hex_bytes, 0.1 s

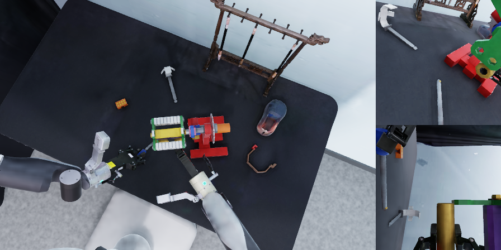R -51 901 165, -57 -5 82, -4 -100 -9, 24. L -170 982 137, 69 55 46, 70 -34 -63, 15. Camera 1029, 0 97 24, 100 0 0

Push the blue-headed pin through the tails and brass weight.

7FE80B805800800800FFF800800800800800800FFF
